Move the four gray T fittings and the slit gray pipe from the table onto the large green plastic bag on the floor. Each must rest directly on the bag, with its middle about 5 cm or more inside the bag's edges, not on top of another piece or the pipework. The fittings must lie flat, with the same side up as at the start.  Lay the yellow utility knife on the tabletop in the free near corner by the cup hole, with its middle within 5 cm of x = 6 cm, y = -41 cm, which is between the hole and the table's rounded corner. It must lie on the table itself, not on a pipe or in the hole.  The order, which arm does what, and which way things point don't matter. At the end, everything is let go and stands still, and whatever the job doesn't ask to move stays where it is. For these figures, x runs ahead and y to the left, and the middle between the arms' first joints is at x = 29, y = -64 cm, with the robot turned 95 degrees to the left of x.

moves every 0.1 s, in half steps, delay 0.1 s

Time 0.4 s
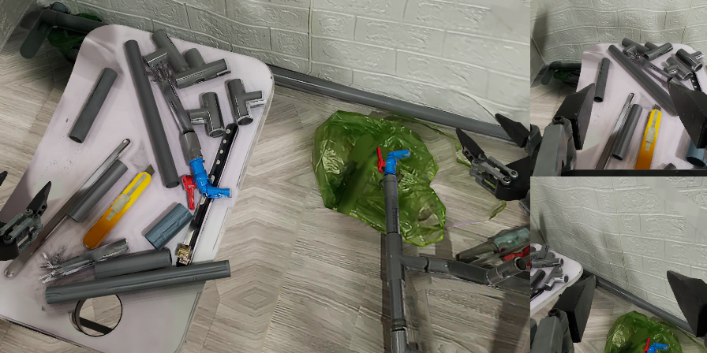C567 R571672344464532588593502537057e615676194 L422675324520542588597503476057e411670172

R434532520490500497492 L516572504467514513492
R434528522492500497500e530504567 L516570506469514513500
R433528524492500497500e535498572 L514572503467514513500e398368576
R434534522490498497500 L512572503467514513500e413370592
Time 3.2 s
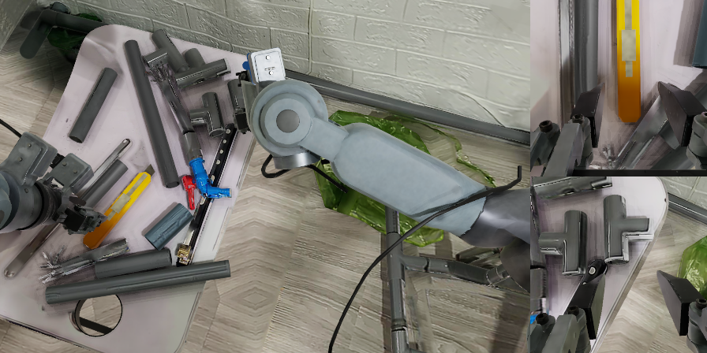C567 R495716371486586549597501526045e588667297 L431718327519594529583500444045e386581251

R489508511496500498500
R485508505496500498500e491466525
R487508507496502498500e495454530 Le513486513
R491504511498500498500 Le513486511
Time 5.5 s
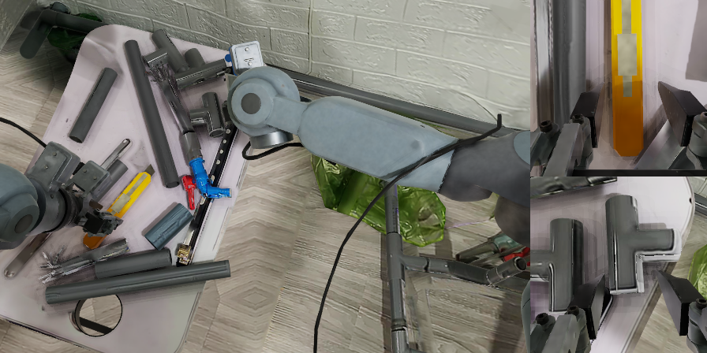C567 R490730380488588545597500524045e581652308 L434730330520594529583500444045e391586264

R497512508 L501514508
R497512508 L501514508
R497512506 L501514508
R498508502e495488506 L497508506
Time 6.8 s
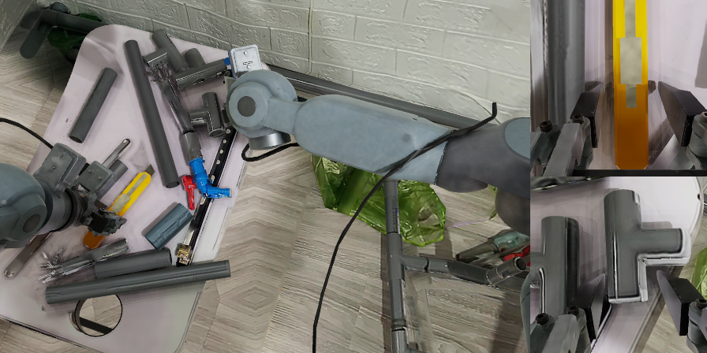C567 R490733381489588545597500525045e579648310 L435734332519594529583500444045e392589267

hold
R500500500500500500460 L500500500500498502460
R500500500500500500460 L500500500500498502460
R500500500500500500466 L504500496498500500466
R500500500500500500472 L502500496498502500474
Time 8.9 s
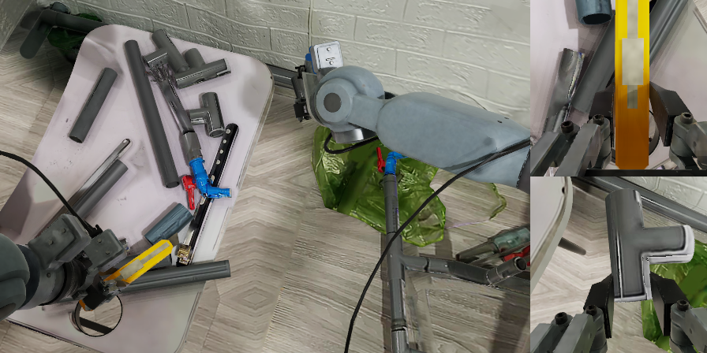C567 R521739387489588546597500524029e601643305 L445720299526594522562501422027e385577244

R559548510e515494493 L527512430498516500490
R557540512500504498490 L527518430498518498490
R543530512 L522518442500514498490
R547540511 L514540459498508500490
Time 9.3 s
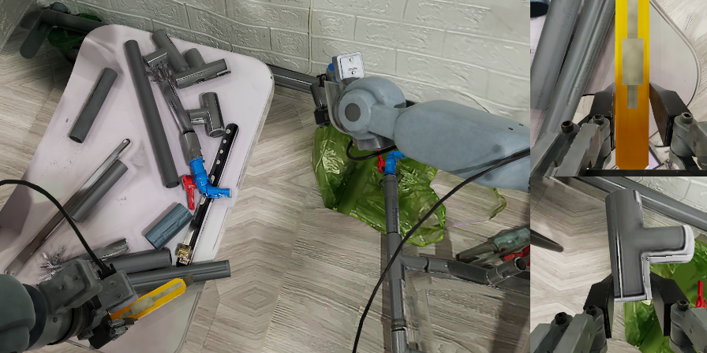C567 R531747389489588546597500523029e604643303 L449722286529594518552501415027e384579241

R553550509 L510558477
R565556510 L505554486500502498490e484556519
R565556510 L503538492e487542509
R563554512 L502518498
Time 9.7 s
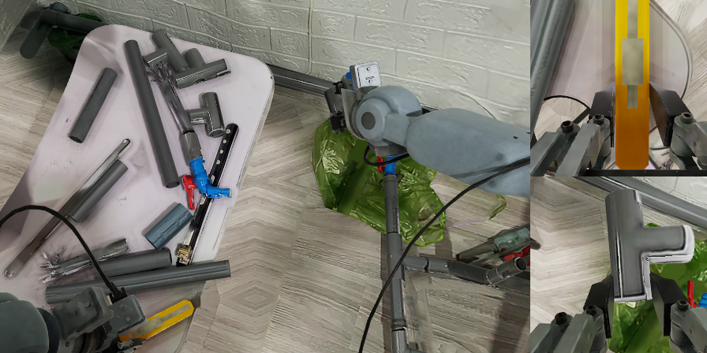C567 R539757391489588546597500523029e605646301 L451732281529594517549500413027e381587245

R563554512500504498490 L502506502
R565556510 L499500506
R561556510498504500490
R559556510
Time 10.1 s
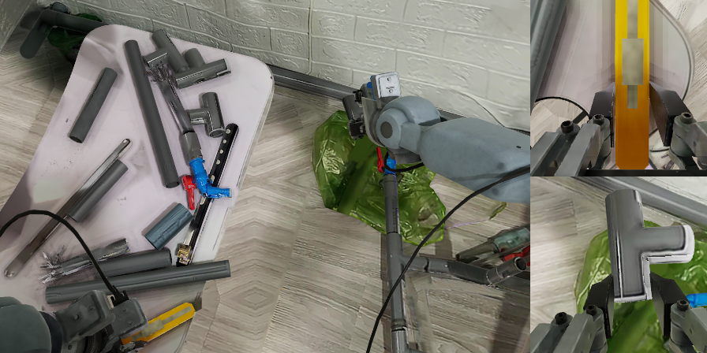C567 R550767393489588546598501522029e605649300 L451733280530594517550500413027e381589245

R559554512
R553562509
R546566506
R538562506
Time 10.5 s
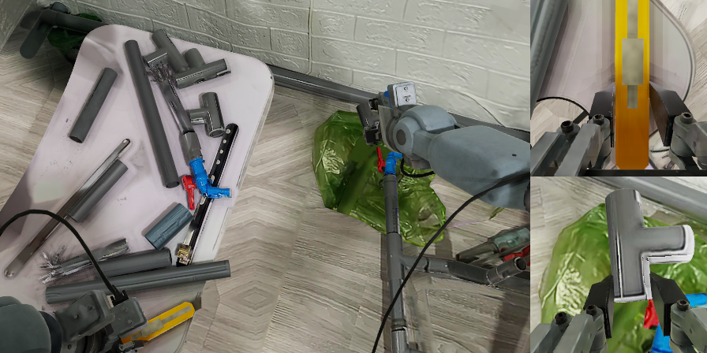C567 R558778395489588546598501521029e602654299 L451733281530594517550500413027e381589245

R530536505
R520530504
R508530503
R504536498
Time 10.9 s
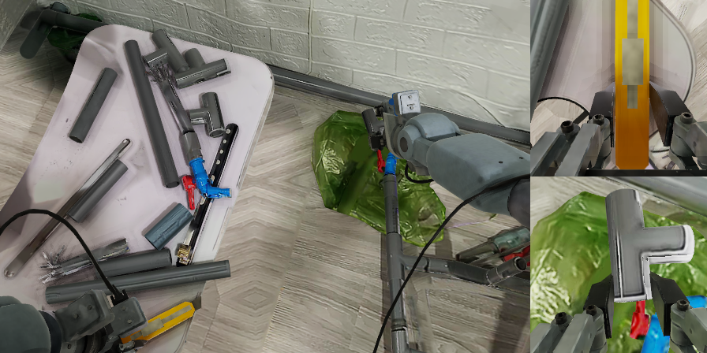C567 R562786395490588546598501521029e597658299 L451733281530594517550500413027e381589245

R510530499
R512522503
R510520501
R508518501
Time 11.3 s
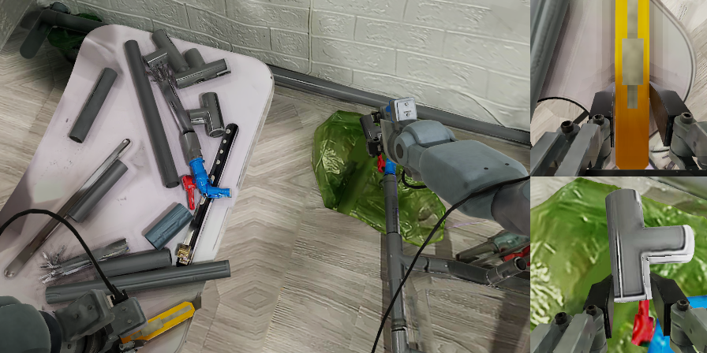C567 R562791395490588546598501521029e592662299 L451733281530594517550500413027e381589245

R508516501
R508516501
R508514501
R506510499
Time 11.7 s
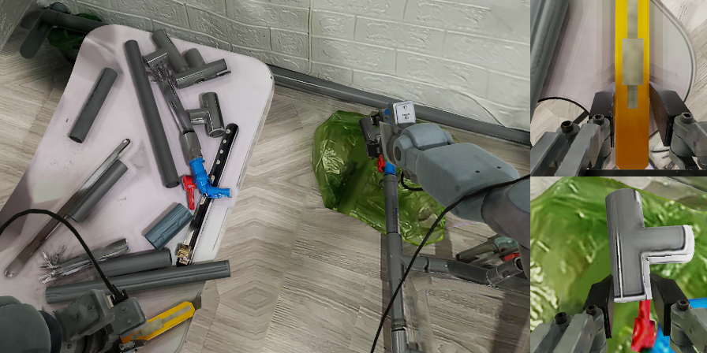C567 R562794395490588546598501521029e589664298 L451733281530594517550500413027e381589245

R508504501
R506500501
hold
hold
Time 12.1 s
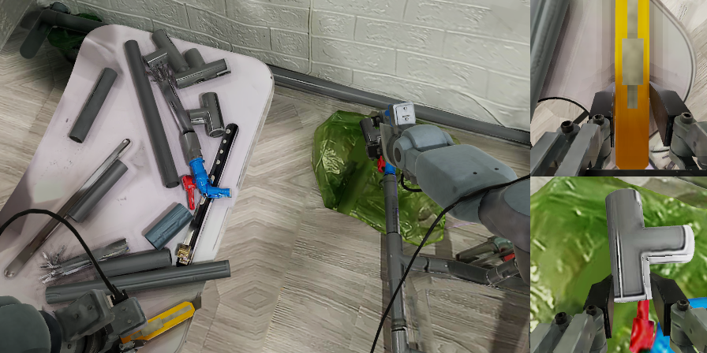C567 R562795395490588546598501520029e588665298 L451733281530594517550500413027e381589245

R506500501
R506500501
R504500500
hold
hold
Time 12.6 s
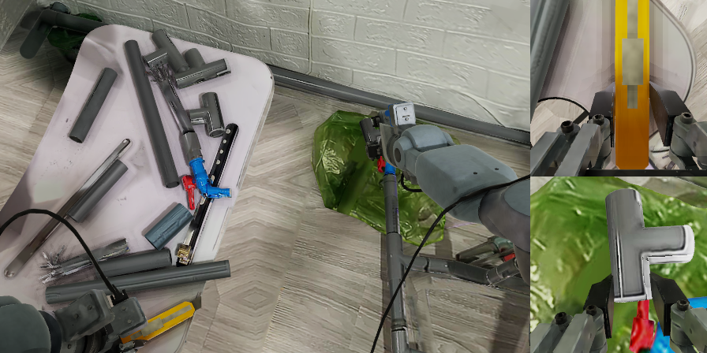C567 R562795395490588546598501520029e588665298 L451733281530594517550500413027e381589245

hold
R502500500500502500515 L500500500500500500521
R500500500500502500515 L500500500500500500521
R498500500500500500513 L500500500500500500518
L500500498500500500506
hold
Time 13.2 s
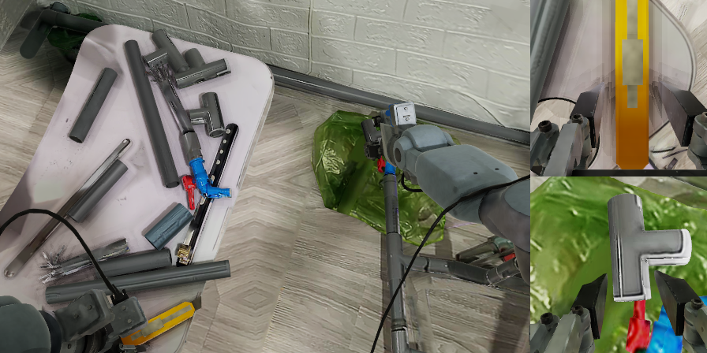C567 R563795395491588546598500520042e590664298 L451733281530594517549500413046e381588245

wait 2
R495454487 L492458503
R494408477 L483416506500498500500
R472398481504500502500 L481430526504494498500
R438420480506496505500e555468487 L481468534504492498500e498484462
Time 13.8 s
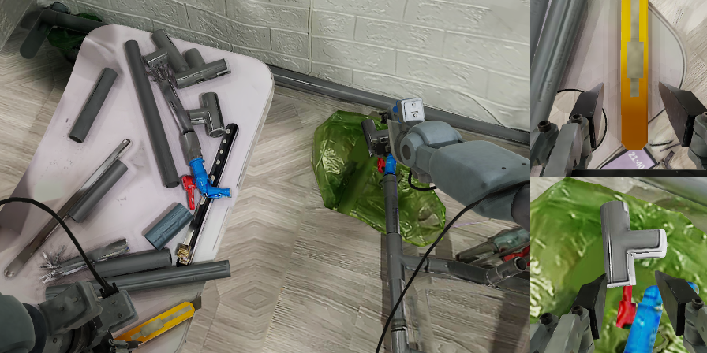C567 R566785393493588546598498518042e600658298 L449724282530594518550500414046e382581239

R430438475504496504500e538484486 L480488536504490496500e492506475
R463458486 L485492529504492498500
R465460487504498502500 L485498527502492498500
R459450486 L485500533502492498500
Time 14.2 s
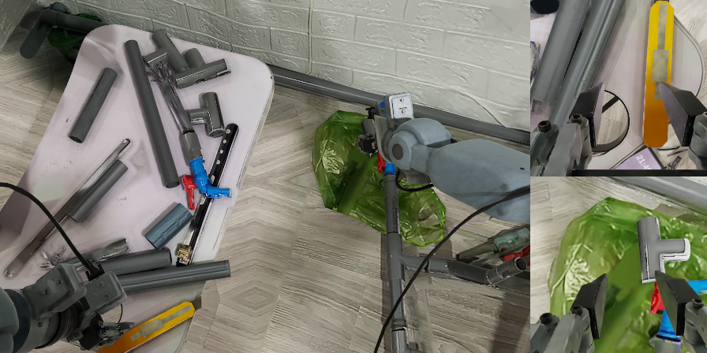C567 R556774389491587549598500520042e608653296 L447721288531593522555502416046e382580234

R449438487506498503500 L482500542504490496500
R459454492 L487500529502494498500
R465458489 L487502529502494498500
R463450488504500500500 L487502535502492498500
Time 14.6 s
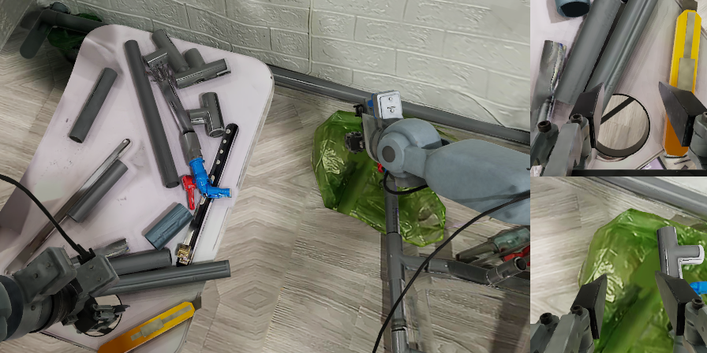C567 R548765386489586551598500521042e611651295 L444721295531591525559502419046e381582233

R449436489506500503500e511498493 L482502540504490496500
R463456490e509502493 L485500529502492498500e491518489
R465460487504498502500 L485500529502492498500e491520491
R465454485 L487500535504492496500
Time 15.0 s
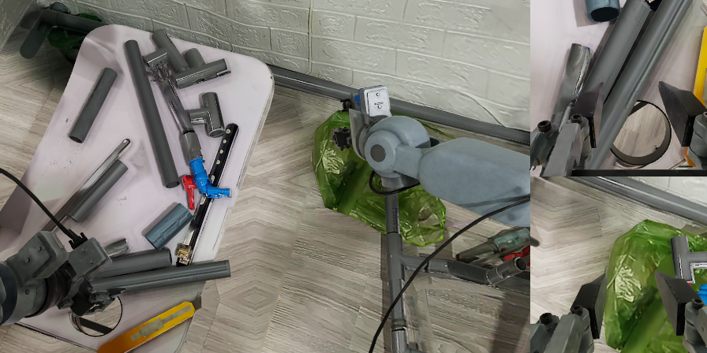C567 R540755384489584553598500521042e612650295 L441721301531590529563503423046e379585233

R451440483506500501500 L482502540504490496500
R463452492 L487502527502492498500
R459458488504498502500 L487500533502492498500
R459450488 L484500541504490496500
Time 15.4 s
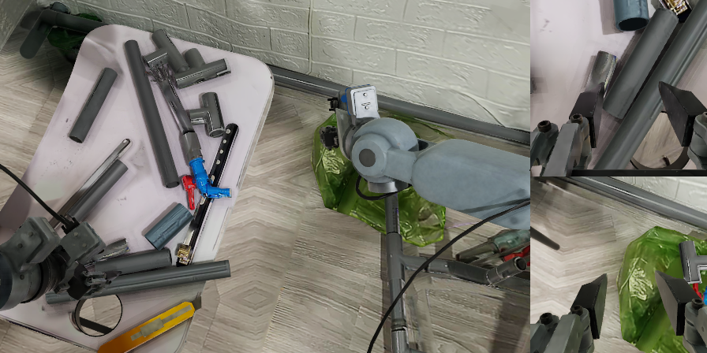C567 R533747381489582555598500521042e613649295 L439721308531589533567504426046e378588232

R453444489506498503500e496506502 L480500544504490496500
R451446489506498503500e492510499 L477502550504488496500
R452452481504498500500 L476500560507486495500
R444450478504498500500 L471500566507484495500e495524512
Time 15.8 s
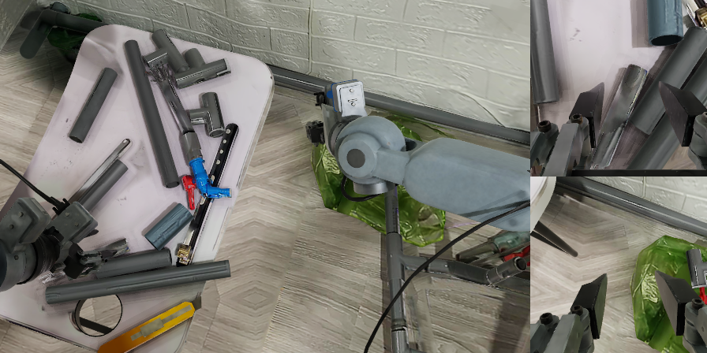C567 R526737379488581558598500521042e612649295 L436720317531587539573504432046e378590234

R442448480506498503500 L469502565507484495500
R439450482506498503500 L469502567506486497500
R439454482506498503500 L469502565506486497500
R435456482506498503500e467520511 L471500568507484495500
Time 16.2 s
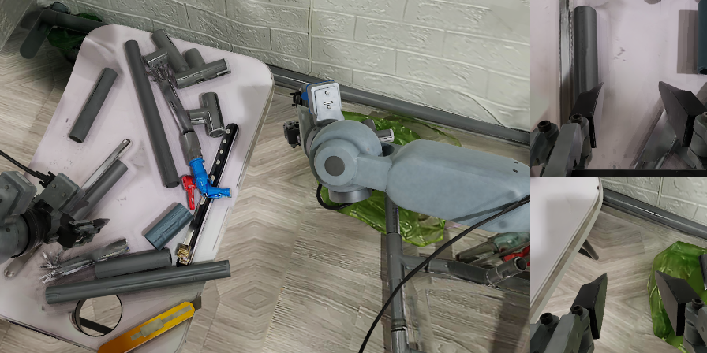C567 R515728375487579560598500521042e608650298 L431720330530584546580504440046e377594238

R438462480506500501500e463524510 L471502566507484495500
R434470475506500501500 L471502566506486497500
R432476475 L469502565506486497500
R430484475504498502500 L472500560506486497500e504518524
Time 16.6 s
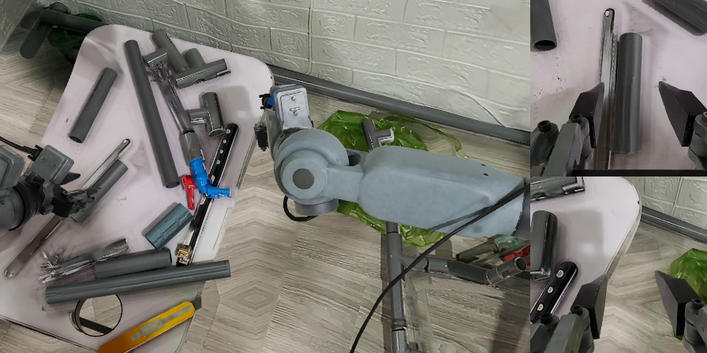C567 R502721371486576564598499522042e600653300 L426720343529580553586503449046e378596244

R430490477506498503500 L475502554504488496500e502518520
R442496478 L482502542504490496500
R448504479504500498500 L477500552504488496500
R453506483e456524502 L476500560505486494500
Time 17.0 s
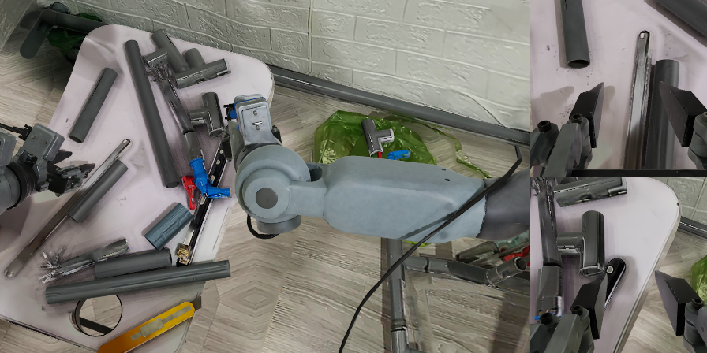C567 R489718366484574566597500523042e591656303 L421720353526577558590503456046e379598248

R457510484502500500500e460522500 L476498562506486497500
R479506492 L485502535504492498500
R492502499 L487504527502494498500
R494504499 L487502529502494498500
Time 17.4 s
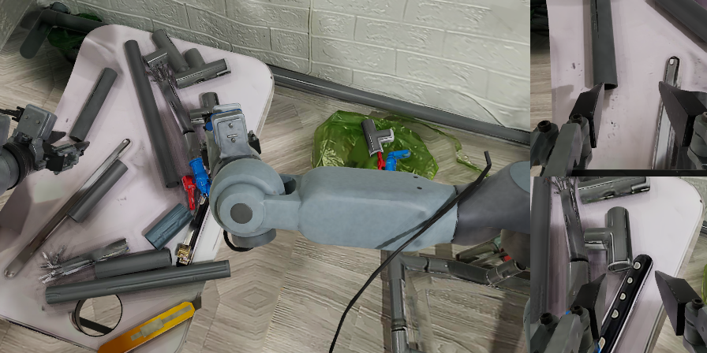C567 R482719364484572567597501523042e584659303 L417720362523575562593502463046e381600253

R492504497 L487500531502494498500
R496504498 L490500525502494498500
R498504498 L492500521502494498500
R496504498e493488507 L494500518
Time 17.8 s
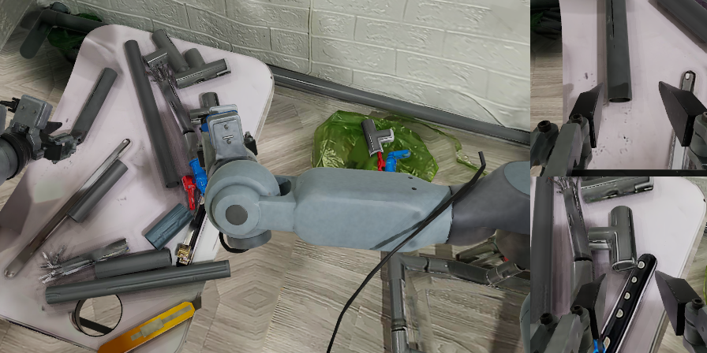C567 R480719363484572567597501523042e583659304 L415720367522573564594501467046e382601256

R496504500e493486509 L494500516502496498500
R496498502 L494502516
R496498502502500498500 L494502516500496498500
R496500500 L497500514
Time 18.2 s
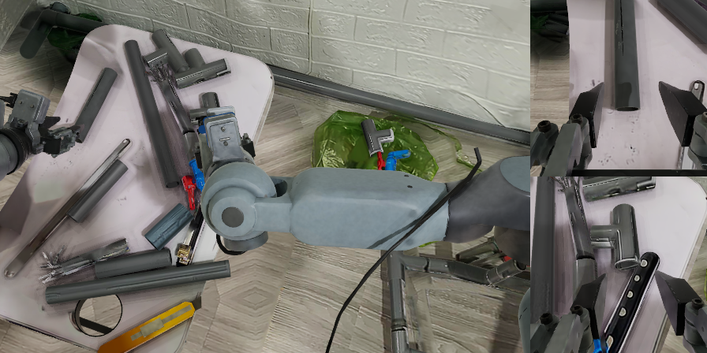C567 R479720363484572567597500522042e582658305 L414720370521572566595501469046e383602258

L499500508
hold
R504500504
R504500504
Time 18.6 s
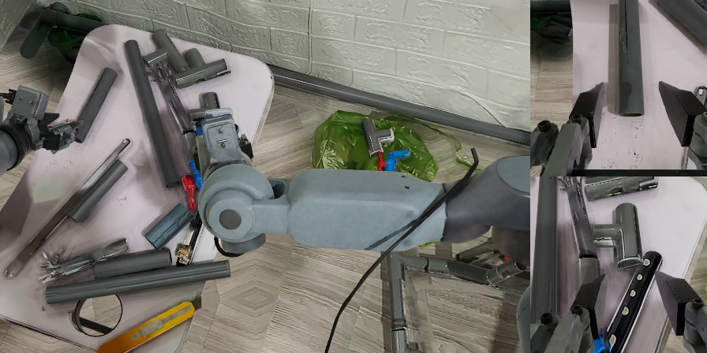C567 R479720362484572567597500523042e581658305 L414720372521572566595500470046e383602258

hold
hold
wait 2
R494520520500500500496 L506520519
R491538533 L511538533
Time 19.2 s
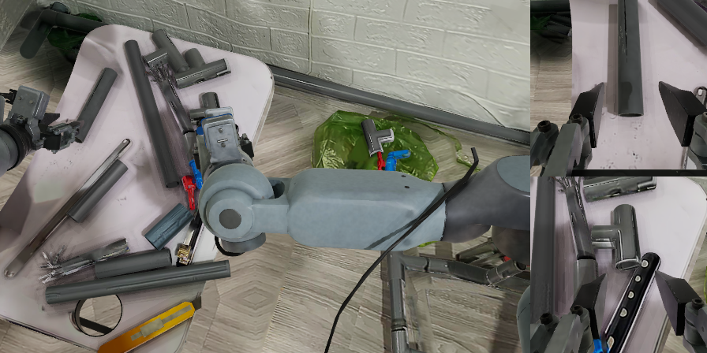C567 R479720363485572568597500522042e581658305 L414721372521572566595500470046e384603260

R495544536 L513542535
R500532518 L500524520
R498524516 L500518518
R492524515 L502516520
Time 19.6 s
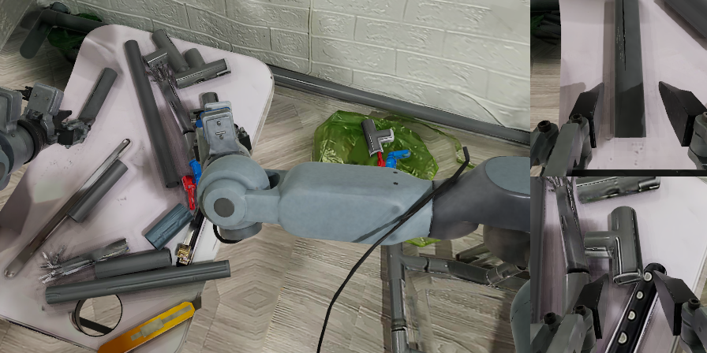C567 R478726369485572568598499522039e578659305 L416727378521572566595500470046e387607267

R494526516 L506520519
R497522512 L502516516
R497518508 L501512512
R497516506 L503510512
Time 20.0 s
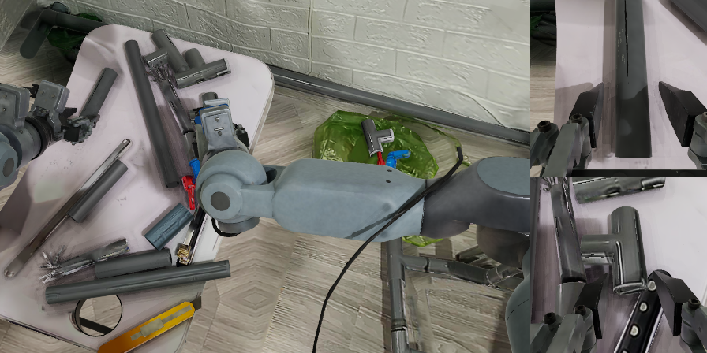C567 R477730373485572568598499522039e576660305 L417731381521572566595500470046e390609271

R495516506 L501510512
R495516508 L503510510502502500500
R495516506 L501508510
R498512502 L499506506
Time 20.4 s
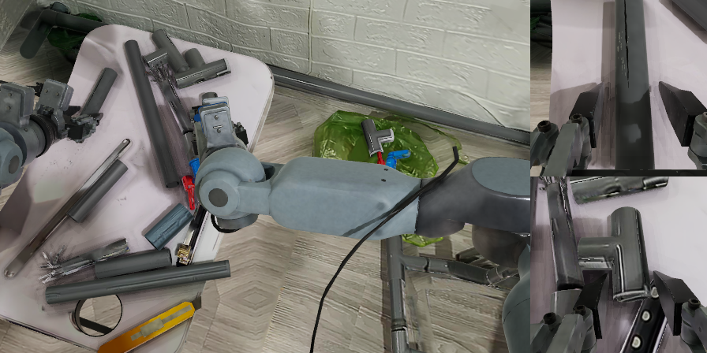C567 R476732375485572568598499522039e575660305 L418733383521572566595500469046e391611273

R498508498
R498504496
R496504496
R496504496
R498502496
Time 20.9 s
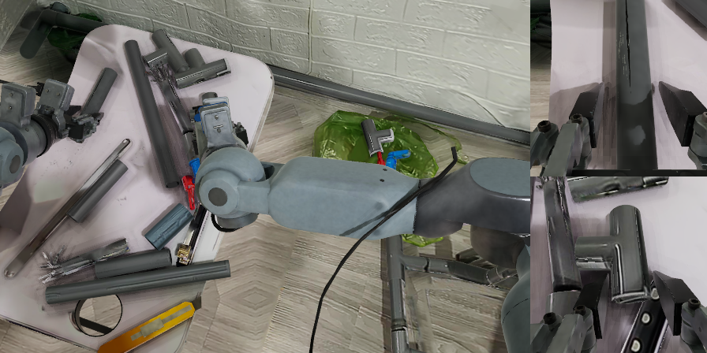C567 R476733375485572568598499522039e575660305 L418733383521572566595500469046e391612273

hold
hold
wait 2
R500500500500498502461 L500500500500500500460
R500500500500498500461 L500500500500500500460
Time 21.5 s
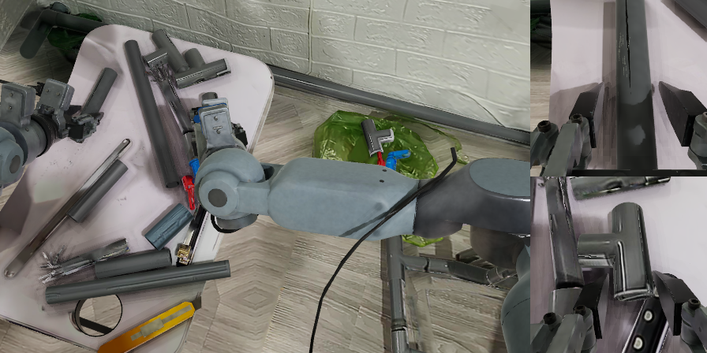C567 R476733374484572568597500523034e575660305 L418733383521572566595500469041e391612273

R504500502500500500472 L500500500500500500464
R502500502500500500472 L500500500500500500473
R500500500500500500472 L500500500500500500473
L500500500500500500473
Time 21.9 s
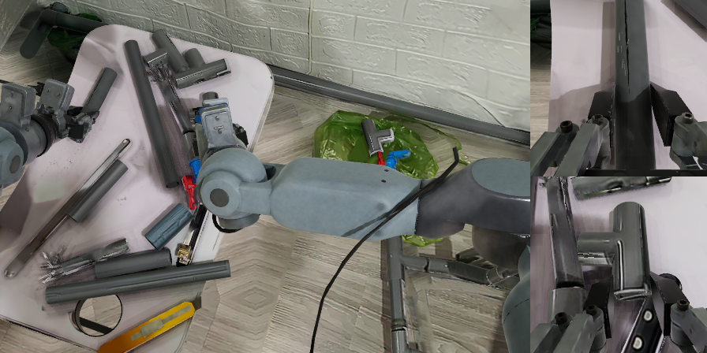C567 R476733374484572568597500523029e576660305 L418733383521572566595500469028e391611273

R508456503 L506452499500504500490
R518412506 L514406497500508500490
R534418521504504502490 L538412500502522500490
R550456525504506502490e545494492 L563456490502536500490
R568494521500506500490e550506485 L566492478500540502490
